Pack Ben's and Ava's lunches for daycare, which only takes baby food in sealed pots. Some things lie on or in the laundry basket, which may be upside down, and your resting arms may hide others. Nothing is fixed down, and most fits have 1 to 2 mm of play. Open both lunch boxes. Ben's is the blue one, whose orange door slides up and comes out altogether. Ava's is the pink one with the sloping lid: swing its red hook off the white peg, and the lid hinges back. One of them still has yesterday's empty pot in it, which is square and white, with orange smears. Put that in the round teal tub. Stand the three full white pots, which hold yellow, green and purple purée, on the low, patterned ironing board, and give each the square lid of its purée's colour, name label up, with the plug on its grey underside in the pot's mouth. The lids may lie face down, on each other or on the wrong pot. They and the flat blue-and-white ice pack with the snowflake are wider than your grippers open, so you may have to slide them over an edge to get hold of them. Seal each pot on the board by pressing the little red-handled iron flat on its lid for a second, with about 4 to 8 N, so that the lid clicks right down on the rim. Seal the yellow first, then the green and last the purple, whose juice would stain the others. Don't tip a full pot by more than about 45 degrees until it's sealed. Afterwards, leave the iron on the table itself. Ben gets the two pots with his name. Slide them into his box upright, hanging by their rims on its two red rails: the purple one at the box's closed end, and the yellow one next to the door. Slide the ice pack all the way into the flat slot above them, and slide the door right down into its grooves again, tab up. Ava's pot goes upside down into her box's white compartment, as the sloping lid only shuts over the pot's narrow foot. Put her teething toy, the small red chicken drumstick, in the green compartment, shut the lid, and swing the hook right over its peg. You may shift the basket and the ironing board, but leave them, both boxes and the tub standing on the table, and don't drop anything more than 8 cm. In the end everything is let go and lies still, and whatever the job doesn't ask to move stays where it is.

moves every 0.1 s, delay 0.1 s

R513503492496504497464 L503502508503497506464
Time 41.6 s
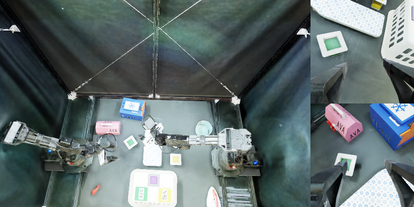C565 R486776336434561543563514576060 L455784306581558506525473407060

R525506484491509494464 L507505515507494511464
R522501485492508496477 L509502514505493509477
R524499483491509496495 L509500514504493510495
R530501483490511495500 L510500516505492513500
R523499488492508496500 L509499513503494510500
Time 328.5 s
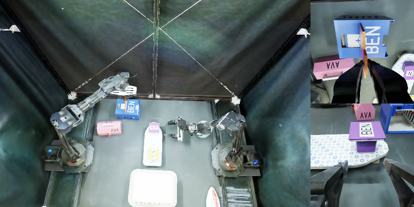C565 R521800345404526503504501600058 L460768383502600503600498497004

L496505501
L496505501
L496505501
L496505501
L496505501
L496505501
L496505501
L496505501
R490502499500499502500 L496505501
R480504500500499503500 L496505501
R482503498 L496505501
R484503497500499502500 L496505501
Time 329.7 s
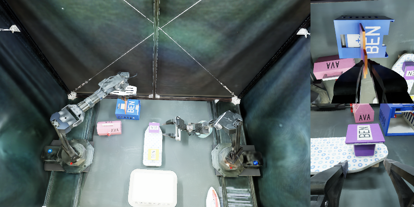C565 R516801346403524503504502600058 L460768383502600503600498497004

R484501500500500503500 L496505501
R488501499 L496505501
R488500498 L496505501
R488500499 L496505501
R489501498501499501500 L496505501
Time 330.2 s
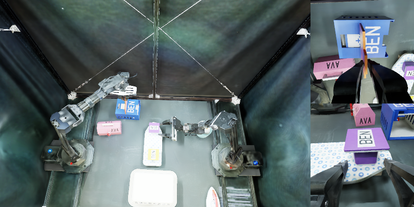C565 R511802346402521503504502600058 L460768383502600503600498497004

R491501498 L496505501
R492500498 L496505501
R491500499 L496505501
R490500499501500501500 L496505501
R494501498 L496505501
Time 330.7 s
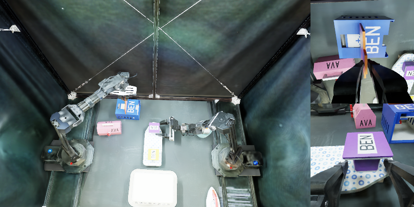C565 R507802347402520503504502600058 L460768383502600503600498497004

R497499498 L496505501
R499498500501499501488 L496505501
R500498501501499500488 L496504501
R500498502501500500474 L496505501
R500499502501500500480 L496505501
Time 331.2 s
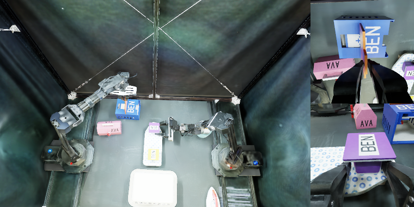C565 R507802346402520503504502600046 L460768383502600503600498497004

R500498501501500500485 L496505501
R500498501500500500485 L496505501
R500499501500500500485 L496505501
L496505501
L496505501
L496505501
L496505501
L496505501
L496505501
L496505501
L496505501
L496505501
L496505501
L496505501
L496505501
L496505501
L496505501
R500487503501500501490 L496505501
R500476506 L496505501
R500475520502500502490 L496505501
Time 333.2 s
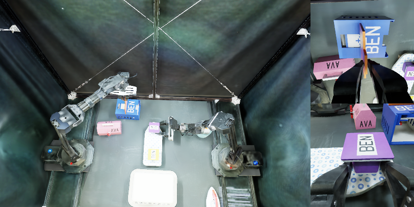C565 R507799348402519503504502600043 L460768383502600503600498497004

R499481530 L496504501
R500490526 L496505501
R493496526 L496505501
R484502527500499500490 L496504501
R481507530 L496505501
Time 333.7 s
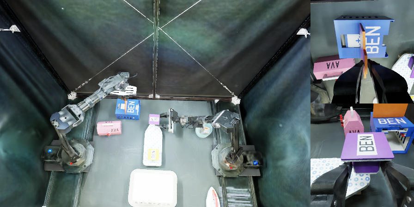C565 R505794360402518504504500600043 L460768383502600503600498497004

R481511534 L496505501
R481510535 L496505501
R481509531 L496505501
R486507521 L496505501
R490513514 L496504501
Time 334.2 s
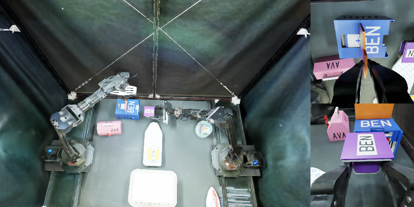C565 R498796374402518504504501600043 L460768383502600503600498497004

R492517510499500500490 L496505501
R493518509 L496505501
R494515507 L496505501
R495511506 L496505501
R496510505 L496505501
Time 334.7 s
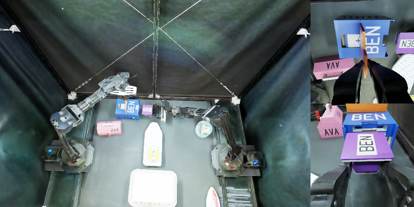C565 R495802378402519504504501600043 L460768383502600503600498497004

R496509504 L496505501
R496509504 L496505501
R496508503 L496505501
R496507502 L496505501
R497505501 L496505501
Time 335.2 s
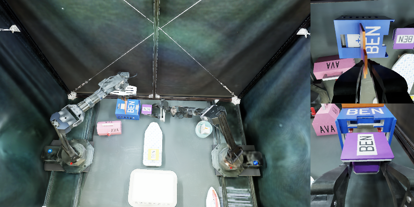C565 R494805380402519504505501600043 L460768383502600503600498497004

R498503499 L496505501
R498502499 L496505501
R499502500 L496505501
R499503498 L496505501
R498502499 L496505501
L496505501
L496505501
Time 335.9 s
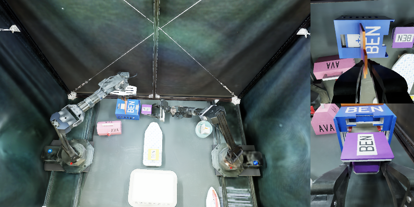C565 R494806380402519504504501600043 L460768383502600503600498497004

L496505501
L496504501
L496504501
L496505501
L496505501
R496500500 L496505501
R492500500 L496505501
R490501499 L496505501
R492502497 L496505501
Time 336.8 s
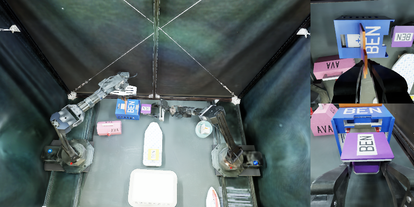C565 R492806381402518505505501600043 L460768383502600503600498497004

R493501497 L496505501
R493501498 L496505501
R491501498 L496505501
R491501498 L496505501
R494501498 L496505501
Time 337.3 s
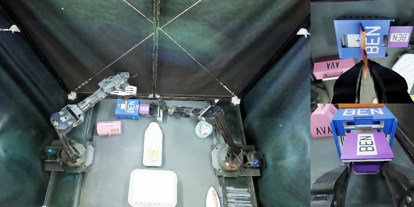C565 R490806381402518505505501600043 L460768383502600503600498497004

R496501498 L496505501
R498501498 L496505501
R498501498 L496505501
R498501497 L496505501
R498501497 L496505501
R499501498 L496505501
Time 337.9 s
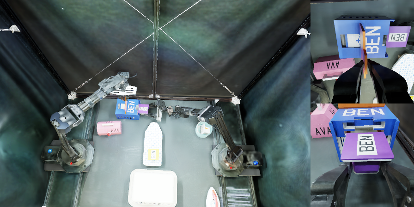C565 R489806381402518504505501600043 L460768383502600503600498497004

L496505501
L496505501
L496505501
L496505501
L496505501
L496504501
L496505501
R499498500 L496505501
L496505501
R497499500 L496505501
R495499500 L496505501
R494500500 L496505501
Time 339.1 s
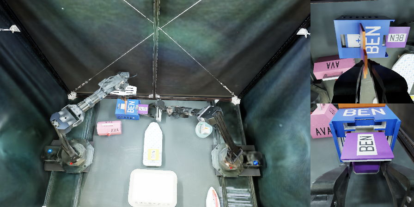C565 R488806381402518504505501600043 L460768383502600503600498497004

R494500500 L496505501
R496502500 L496505501
R498501500 L496505501
L496505501
L496504501
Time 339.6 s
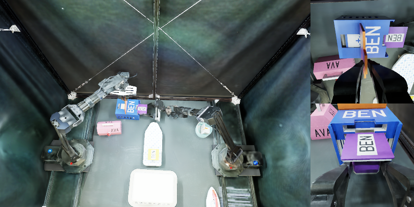C565 R486806381402518504505501600043 L460768383502600503600498497004

L496505501
L496505501
L496505501
L496505501
L496505501
L496505501
L496505501
L496505501
L496504501
R493499500 L496505501
R487501501 L496505501
R482500501 L496504501
R481500501 L496505501
R482500501 L496505501
R482501501 L496505501
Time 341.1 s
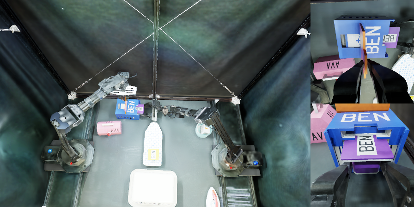C565 R479806381402518504504501600043 L460768383502600503600498497004

R483501501501501500490 L496505501
R485499501 L497505501
R488500500 L496505501
R493500501 L496504501
R494500500 L496505501
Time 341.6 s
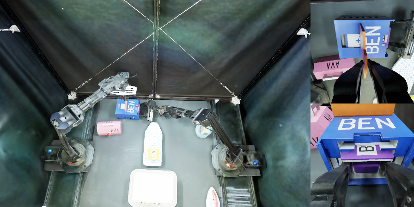C565 R473806382402518505505500600043 L460768383502600503600498497004

R493500501 L496505501
R492500501 L496505501
R491500499 L496505501
R493500500 L497504501
R496501499 L496505501
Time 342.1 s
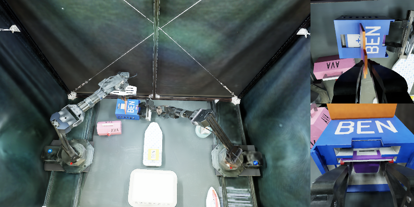C565 R470806382402518505506501600043 L460768383502600503600498497004

L496505501
L496505501
L496505501
L496505501
L497504501
L496505501
L496505501
L496504501
L496505501
L496505501
L497504501
L497505500
R500500499500500499514 L496505501
R500500499500500500508 L496505501
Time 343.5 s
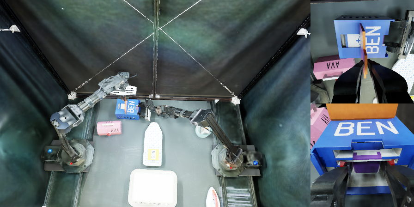C565 R470807382402518505505500600045 L460768383502600503600498497004

R500499500500500500505 L496505501
R500498501 L496505501
R500498501 L496505501
R500498500 L496505501
R515495501 L496505501
R530491502 L496505501
R531490503 L496505501
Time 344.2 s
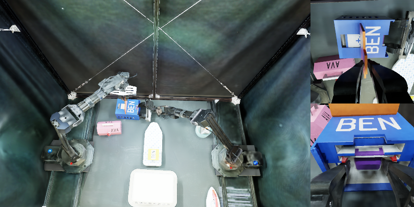C565 R472808381402519504505501600051 L460768383502600503600498497004

R534485504 L496505501
R539485503 L497504501
R534487504 L496505501
R536481500501502501508 L497504501
R539476492500501500508 L496505501
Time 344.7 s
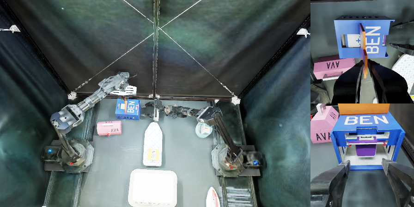C565 R487803380402519504504501600053 L460768383502600503600498497004

R534462480500501500505 L496505501
R527455473 L496505501
R521464466 L497504501
R518476463 L496505501
R516485462 L496505501
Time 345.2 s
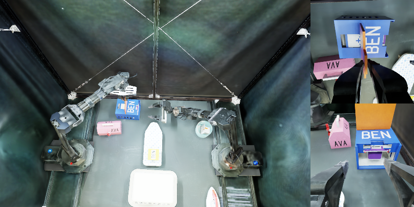C565 R497787368402518504505500600058 L460768383502600503600498497004

R517492462 L496505501
R518496462 L496505501
R518500461 L496505501
R518502461 L496505501
R518503460 L497504501
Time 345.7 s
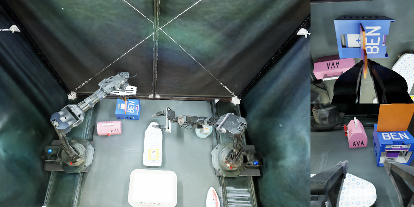C565 R502784353402518504504500600058 L460768383502600503600498497004

R518504461 L497505501
R518505461 L497505501
R518505461 L496505501
R519506461 L496505501
R519508461 L496505501
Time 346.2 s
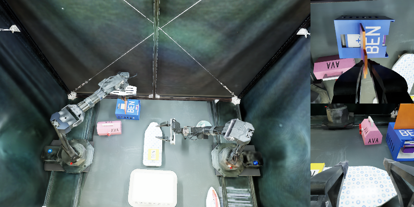C565 R509783333402517504504500600058 L460768383502600503600498497004

R519510461 L496505501
R519512462 L496505501
R518517463 L497504501
R518523465499501497500 L496505501
R517525469499501497500 L496505501
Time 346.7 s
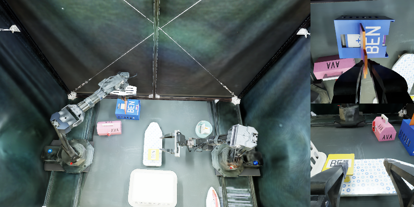C565 R514784318401516504504500600058 L460768383502600503600498497004

R515524480499501496500 L496505501
R513526487499501496500 L497504501
R512527491499501496500 L496505501
R511527490500500496500 L496505501
R510525490500500496500 L497505501
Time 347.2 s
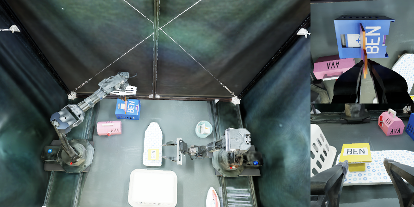C565 R517791308401516504504501600058 L460768383502600503600498497004

R510523493500501496500 L496505501
R510521494500501496500 L496505501
R510519495500500496500 L496505501
R510519496500500496500 L496505501
R510518497500500496500 L496505501
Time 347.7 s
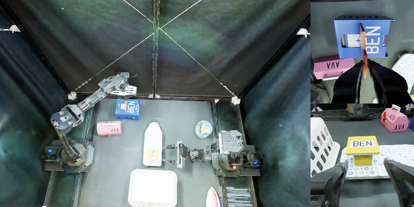C565 R517794305401516504505501600058 L460768383502600503600498497004

R510518495501500496500 L496505501
R509515497501500496500 L496505501
R509514499501500495500 L496505501
R508512501500500495500 L496505501
R509513501500500495500 L496505501
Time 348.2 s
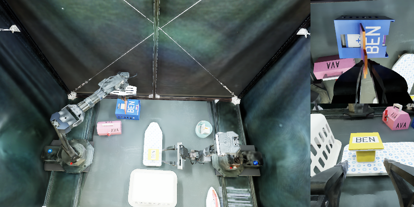C565 R518796304401516504504501600058 L460768383502600503600498497004

R509511501500501496500 L496505501
R508511502500501496500 L496505501
R506509501500500497500 L496505501
R504506500 L496505501
R503503500 L497504501
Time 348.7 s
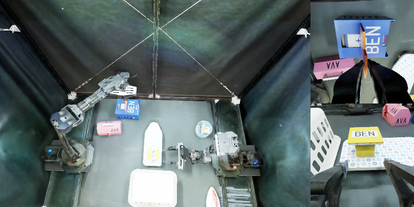C565 R520799304402519504504501600058 L460768383502600503600498497004

R501501501 L496505501
L496505501
L497504501
L497504501
R488502503 L496505501
R477503505500501501500 L497504501
R478502505 L497504501
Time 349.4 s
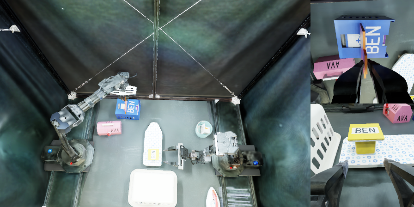C565 R518800304402520504505501600058 L460768383502600503600498497004

R479499503 L497505501
R479499503 L497505501
R478499502 L496505501
R479498502 L496505501
R484497501 L496505501
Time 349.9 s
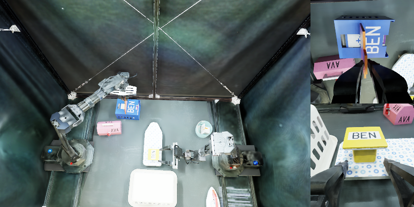C565 R511802305402520505505501600058 L460768383502600503600498497004

R486496501 L496505501
R486496502 L497504501
R486496502 L497504501
R487496501 L496505501
R489495501 L496505501
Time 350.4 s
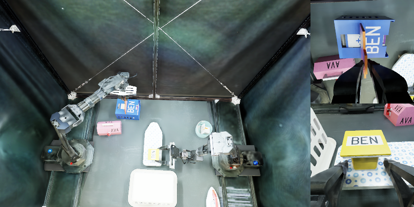C565 R507802305402520505505501600058 L460768383502600503600498497004

R492495500 L497504501
R496497500500500501489 L497504501
R498498498500500500489 L496505501
R498498498500500500474 L497505501
R498498498500500501479 L497504501
